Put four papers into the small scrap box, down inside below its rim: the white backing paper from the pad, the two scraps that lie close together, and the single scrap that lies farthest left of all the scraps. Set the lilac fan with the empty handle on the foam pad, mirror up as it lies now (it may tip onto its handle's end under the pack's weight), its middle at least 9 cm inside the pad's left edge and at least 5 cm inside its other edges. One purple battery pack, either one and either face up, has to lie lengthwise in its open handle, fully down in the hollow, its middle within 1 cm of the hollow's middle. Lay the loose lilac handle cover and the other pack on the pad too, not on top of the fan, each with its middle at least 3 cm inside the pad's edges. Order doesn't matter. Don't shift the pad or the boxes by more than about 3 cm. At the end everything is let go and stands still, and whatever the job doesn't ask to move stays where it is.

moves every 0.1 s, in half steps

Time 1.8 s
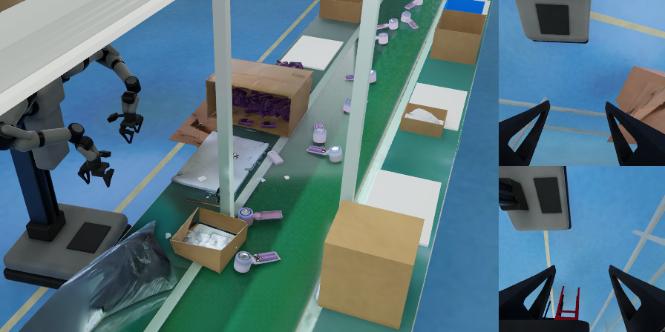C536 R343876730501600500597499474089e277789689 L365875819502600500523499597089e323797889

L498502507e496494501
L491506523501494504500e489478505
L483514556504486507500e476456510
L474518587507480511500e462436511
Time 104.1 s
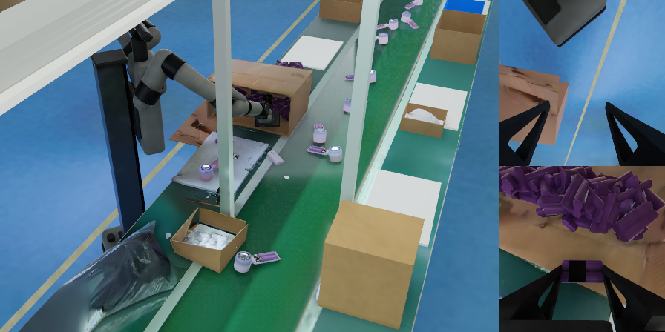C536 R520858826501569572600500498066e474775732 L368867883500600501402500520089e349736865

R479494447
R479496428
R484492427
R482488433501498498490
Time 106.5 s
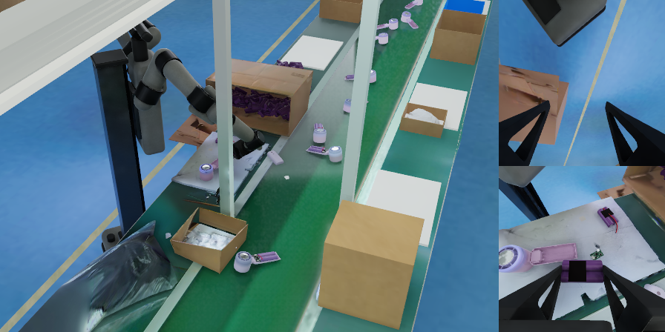C536 R485850753448569550569500572066e457757699 L368867883500600501402500520089e348736865

R490500469497490501490e494504489
R490500474497492501490
R486500478500490500490
R487500475498490499490
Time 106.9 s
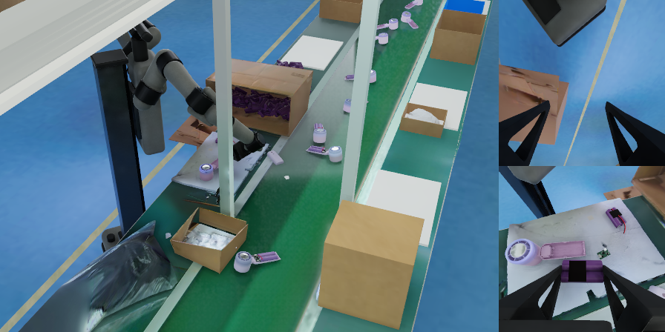C536 R483849750445569547565499576066e456757697 L368867883500600501402500520089e348736865

R489502475497490501490
R493500477497492501490
R494502480497494501490
R497500483
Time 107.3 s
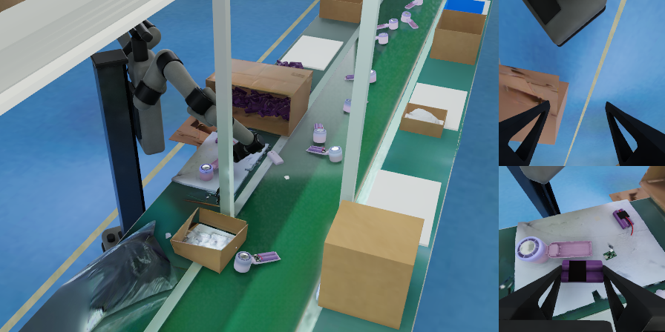C536 R481849747443569545562500579066e456757697 L368867883500600501402500520089e348736865

R497500481498494499490
R495500481498494499490
R500500485
R500500489
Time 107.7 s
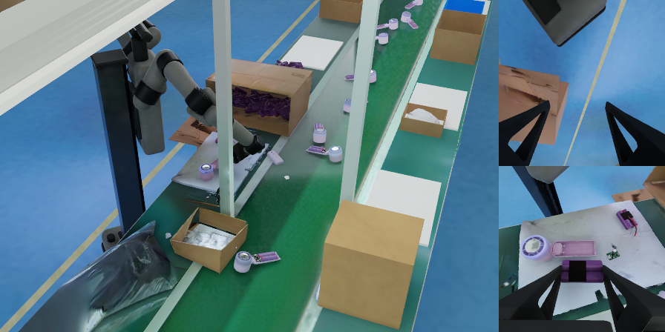C536 R481849745442569544560500580066e456757697 L368867883500600501402500520089e348736865

R501500492
R501500492
R502500495
R502500495
R502500495
R500500496
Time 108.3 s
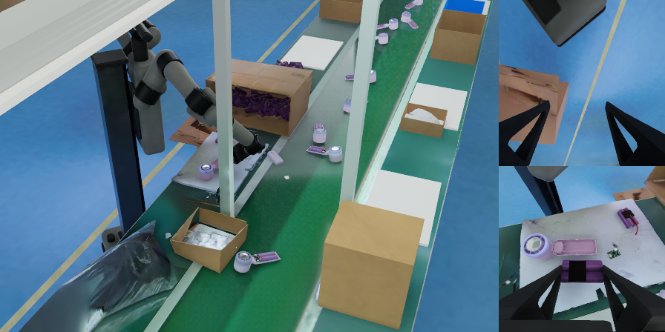C536 R481849744442569543560500580066e456757697 L368867883500600501402500520089e348736865

hold
hold
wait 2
R478502514500498500490
R460504526
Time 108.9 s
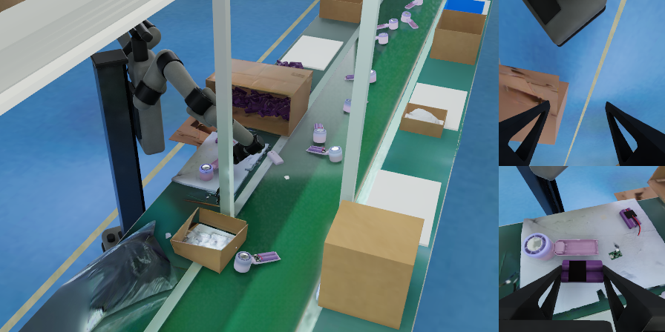C536 R479850745442569542558500581066e455757696 L368867883500600501402500520089e348736865

R461502529500498500490
R468502519
R475502517500500500490
R472502518
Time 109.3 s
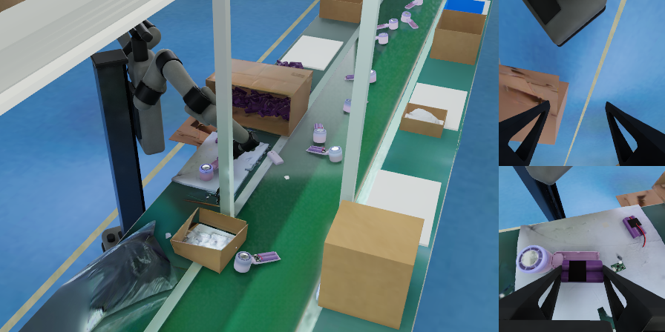C536 R473851749441569541557500582066e454755696 L368867883500600501402500520089e348736865

R474502515500498500490
R482500512
R490504509
R493508506
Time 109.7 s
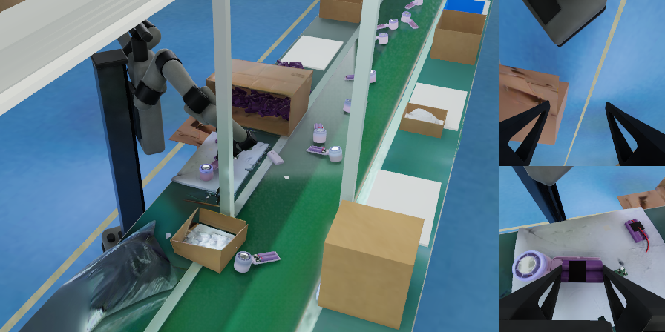C536 R471852751441570541557500582066e454755696 L368867883500600501402500520089e348736865

R491510505
R491512505
R489514504
R490514507
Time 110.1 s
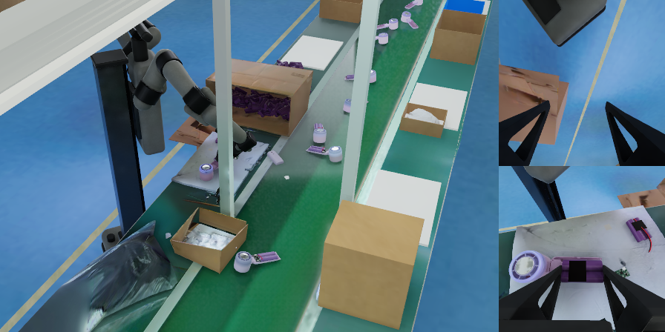C536 R470853751442570541557499582066e454756696 L368867883500600501402500520089e348736865

R493508506
R494504504
R497502503
R496502505
R496502505
R496500505
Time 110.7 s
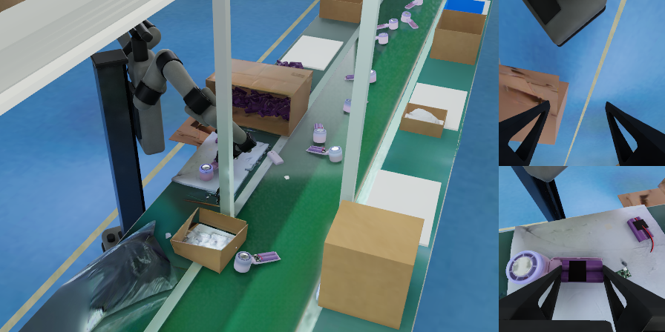C536 R470854751441570541557500582066e454756696 L368867883500600501402500520089e348736865

R497500503
hold
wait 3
R495500502
R490502502
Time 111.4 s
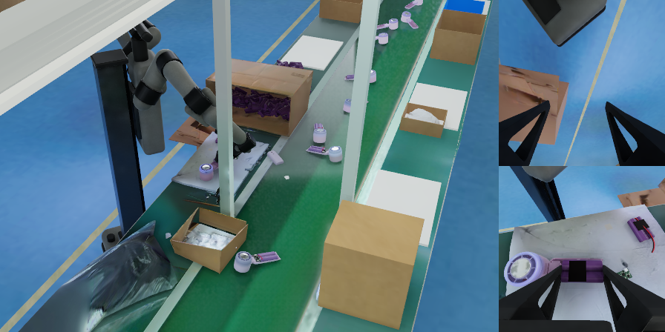C536 R469855751442570541557500582066e455756696 L368867883500600501402500520089e348736865

R491502500
R495500502
R497502501
R497502501500498500519
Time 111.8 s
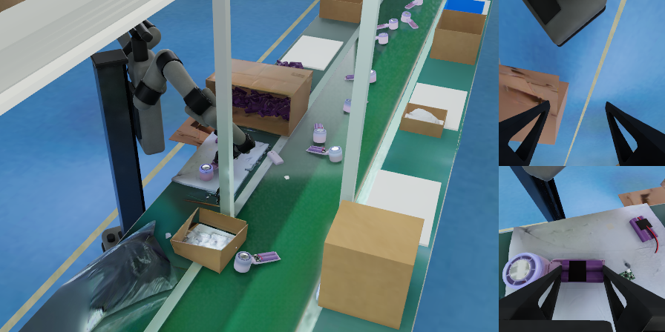C536 R468856751441570541557500582067e455757696 L368867883500600501402500520089e348736865

R499500502500498500519
R499496502500498500514
hold
hold
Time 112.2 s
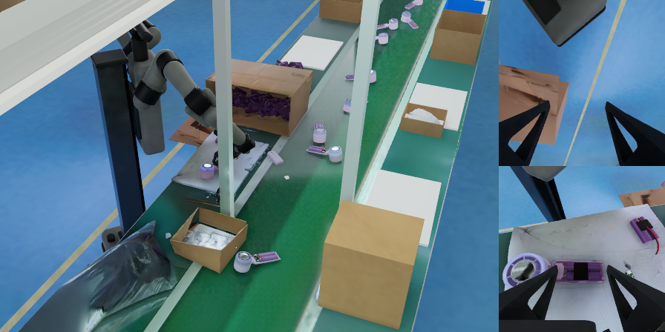C536 R468856751441570541557500582082e455756696 L368867883500600501402500520089e348736865

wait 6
R503472499
R504444500
R526446509494508493500
R546470509486514487500
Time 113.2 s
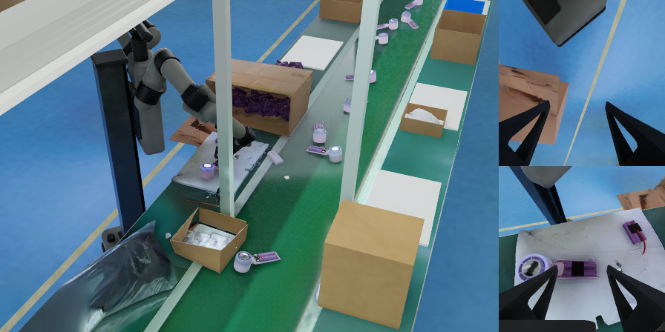C536 R472849753444573539558501581082e453752696 L368867883500600501402500520089e348736865

R556490516483516484500
R560500522483516484500
R568504524481516483494
R566504529482514481494
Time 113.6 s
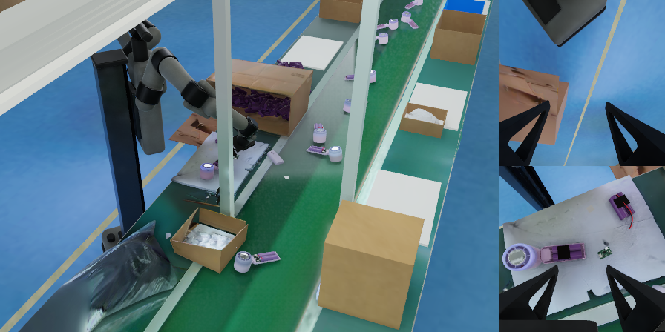C536 R483851754456584533568507573078e453750697 L368867883500600501402500520089e348736865

R567502532480514480494
R570500531480514480500
R571500533483514479500
R571502532483514479500
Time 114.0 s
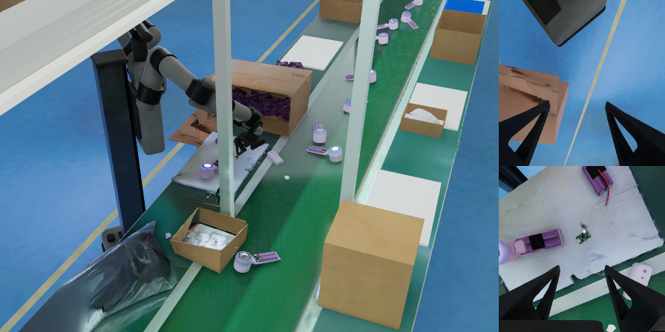C536 R496853758471593524577508564075e457750701 L368867883500600501402500520089e348736865

R572504530480514480495
R574502530480514480495
R575502529480514480494
R572502530480514480500
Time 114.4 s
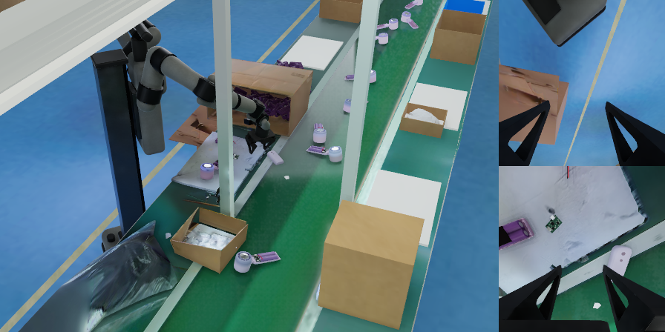C536 R510855762485598511584507554068e463752708 L368867883500600501402500520089e348736865

R566502529482512481500
R556500527487510485500e525518533
R545500522490508487500e519518526
R526500511494506493500
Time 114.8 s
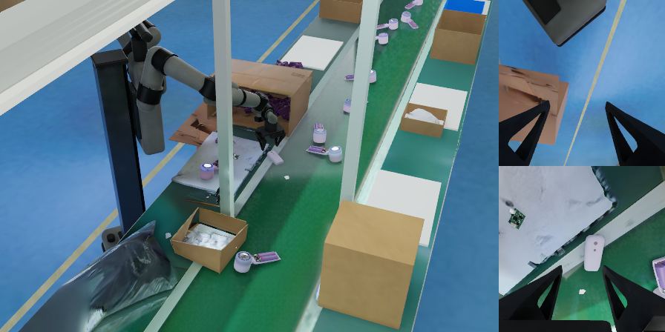C536 R522854767497600504588501548067e467754714 L368867883500600501402500520089e348736865

R515504506493504497500
R518504504493506497500
R520502509493506495500
R514504508495504496500
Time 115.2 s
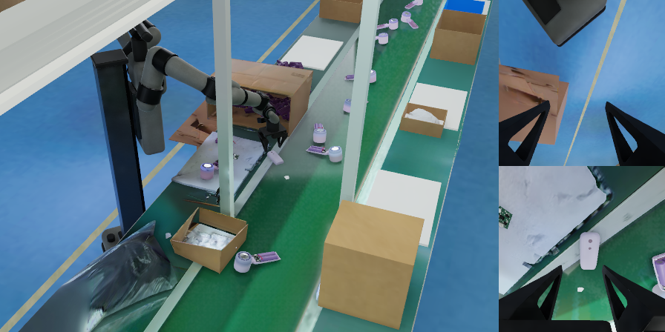C536 R525855767500600498590501544067e469756718 L368867883500600501402500520089e348736865

R512502507495502496500
R513500506
R513500506497502497500
R513500506497504497500
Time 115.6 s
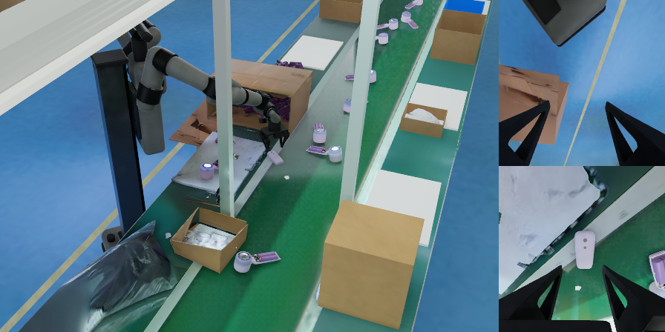C536 R527856768502600495590500543067e470757720 L368867883500600501402500520089e348736865

R512500507
R508498506498502499500
R503498503
R501498503
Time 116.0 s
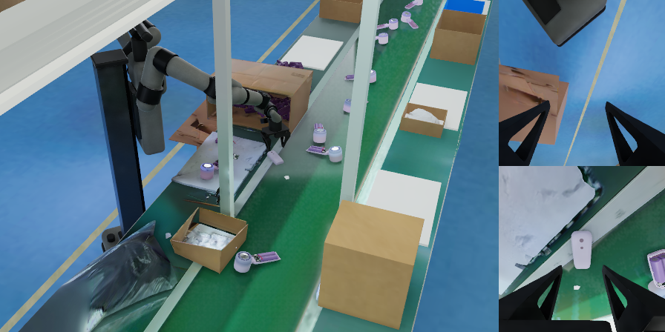C536 R529856769503600494591500542067e470758721 L368867883500600501402500520089e348736865

hold
R502496501
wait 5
R500516500500498500495
R501536498498496499495
R496546498
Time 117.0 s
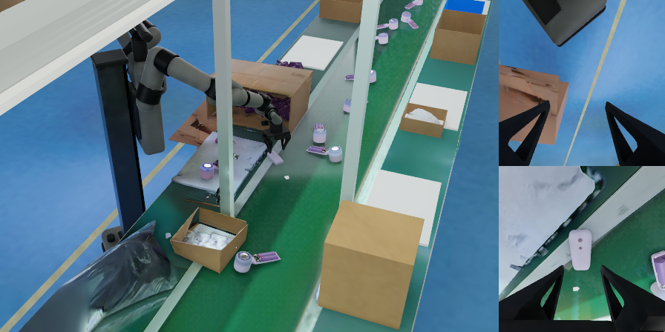C536 R529860768503600492591500542062e471760722 L368867883500600501402500520089e348736865

R493544501
R496538505
R499534502
R498520504502496501495
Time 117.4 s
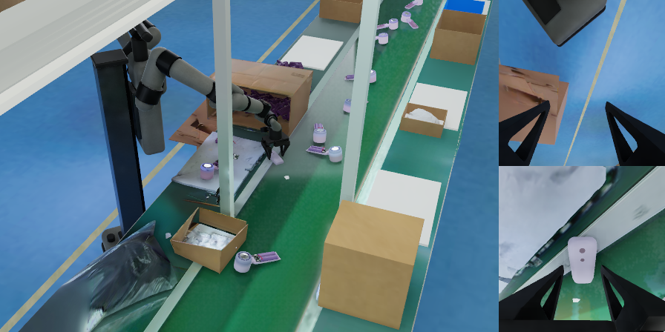C536 R529867767503600492591501542062e472764724 L368867883500600501402500520089e348736865

R498508504500496500495
R500498504501498498492
R500498504501500498492
R499498502503500499492
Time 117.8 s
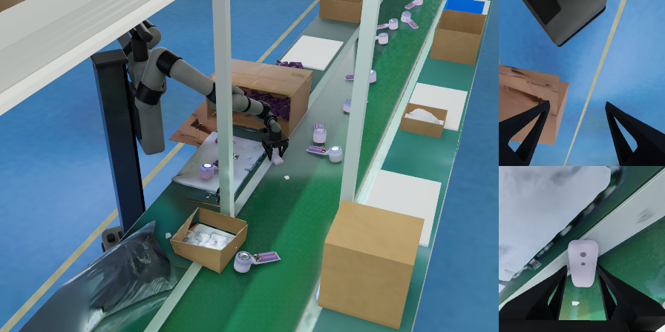C536 R529868768503600492590501544049e472765724 L368867883500600501402500520089e348736865

R499498502502500501492
R500498500500500500492
R500498500500500500492
R499498502500500500492
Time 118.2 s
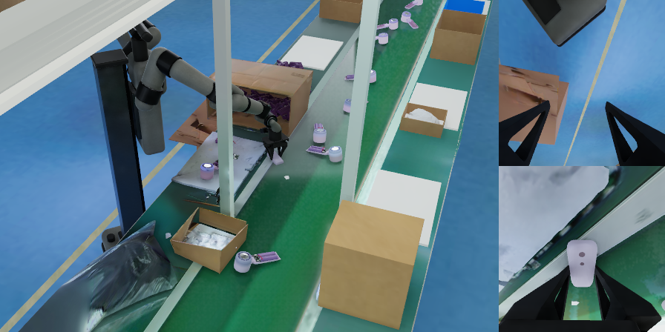C536 R529868768503600492590500544039e472765724 L368867883500600501402500520089e348736865

R500498500500500500492
R500498500500500500495
R498498499500500500495
R500480500500500500506
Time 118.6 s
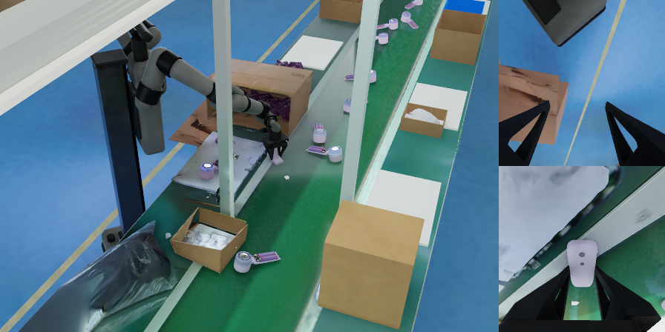C536 R529868768503600493590500544039e472764724 L368867883500600501402500520089e348736865

R500462500
R499450502
R503448493
R500470489
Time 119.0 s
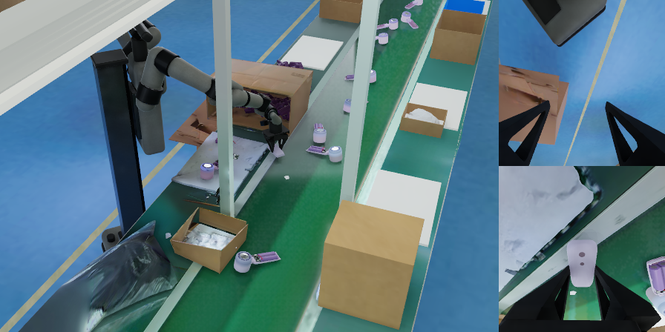C536 R530859771505600495589498545039e471760723 L368867883500600501402500520089e348736865

R497490492
R494500493
R492504492
R492504492
R492504492
